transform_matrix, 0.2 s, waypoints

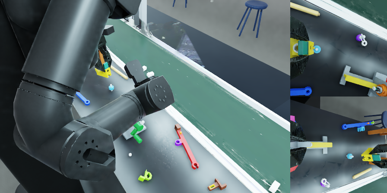R 117 -50 128, -2 69 -72, 100 3 0, 12. L 160 235 125, 11 -29 -95, -93 -37 0, 30. Camera -169 -601 717, 42 62 -66, 83 -56 0
right matrix: -0.021 1.000 -0.023 0.117 0.721 0.031 0.692 -0.050 0.692 -0.002 -0.721 0.128; gripper: 0.012
left matrix: 0.348 -0.931 0.111 0.160 -0.885 -0.366 -0.288 0.235 0.308 0.002 -0.951 0.125; gripper: 0.030

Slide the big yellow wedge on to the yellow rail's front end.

right matrix: 0.030 0.999 0.039 0.123 0.709 -0.049 0.704 -0.056 0.705 0.006 -0.709 0.141; gripper: 0.000
left matrix: 0.058 -0.996 0.067 0.187 -0.900 -0.081 -0.429 0.194 0.433 -0.036 -0.901 0.114; gripper: 0.000
